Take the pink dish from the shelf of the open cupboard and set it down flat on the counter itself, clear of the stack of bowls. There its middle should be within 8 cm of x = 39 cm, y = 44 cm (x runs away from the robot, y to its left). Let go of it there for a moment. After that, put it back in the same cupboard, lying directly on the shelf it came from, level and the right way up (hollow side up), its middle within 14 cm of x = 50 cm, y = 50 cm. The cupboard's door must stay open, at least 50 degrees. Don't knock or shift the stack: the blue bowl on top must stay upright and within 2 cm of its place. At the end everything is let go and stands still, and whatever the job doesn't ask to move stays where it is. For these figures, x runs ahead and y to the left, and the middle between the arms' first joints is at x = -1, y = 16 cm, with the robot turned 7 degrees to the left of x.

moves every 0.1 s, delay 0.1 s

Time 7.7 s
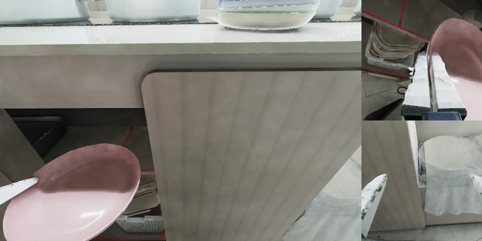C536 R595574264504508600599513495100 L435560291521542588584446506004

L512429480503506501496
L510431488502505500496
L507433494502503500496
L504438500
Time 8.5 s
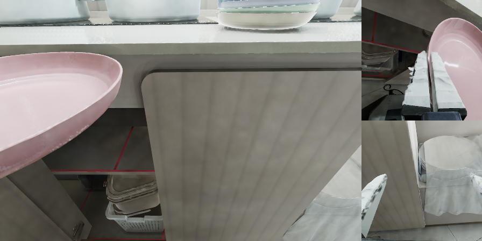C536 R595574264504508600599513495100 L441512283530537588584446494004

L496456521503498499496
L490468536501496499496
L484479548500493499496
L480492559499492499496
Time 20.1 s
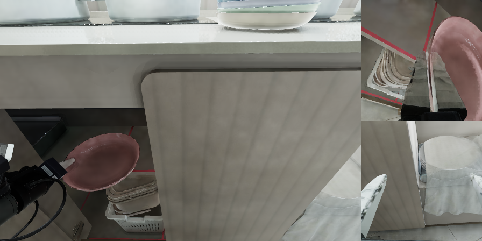C536 R595574264504508600599513495100 L424588326503540592579443522005

L492534564499497500496
L493532564499498500496
L494529557
L496528550499498500496
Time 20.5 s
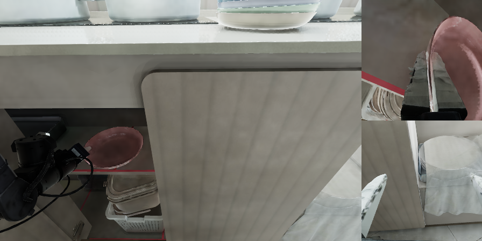C536 R595574264504508600599513495100 L420600350499540592578443526005

L498527535
L501525525
L501523513
L501520507
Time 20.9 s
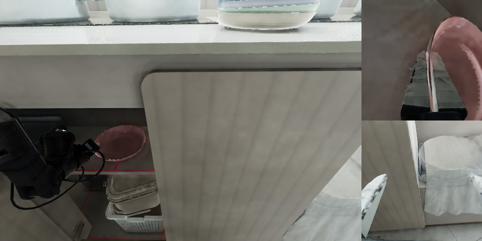C536 R595574264504508600599513495100 L418609363498541591577443528005

L502514503
L502511502
L502507501
L502505501
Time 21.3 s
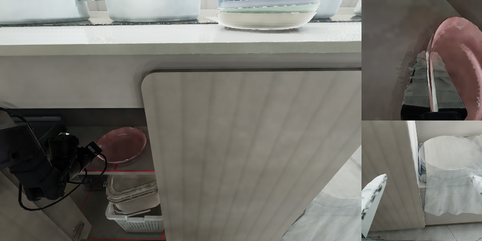C536 R595574264504508600599513495100 L418613364498540591577443527005

L502504500
L503504499
L503504499
L503504499
L502504499
L501504499
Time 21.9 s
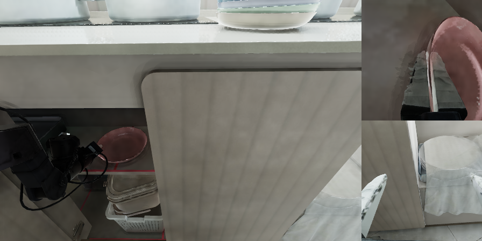C536 R595574264504508600599513495100 L419613365498540592577442527005

L500503499
L500503500
L500502500
L500503499
L500502499
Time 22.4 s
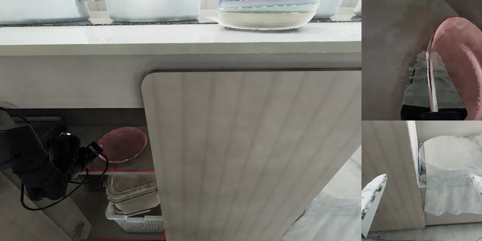C536 R595574264504508600599513495100 L419613365498540592577442527005

hold
L500500500500500500514
L500499500500500500511
L501496499500500499518
L502491498501500499511
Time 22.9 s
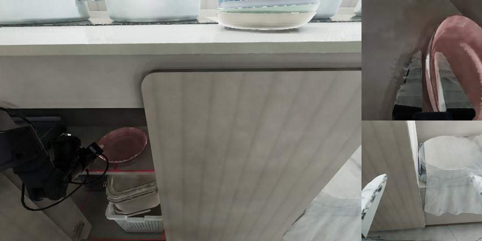C536 R595574264504508600599513495100 L419614365498541591577443527017

L501488491501500499516
L501486486501500499510
L500481476501500499523
L498476469502500500519
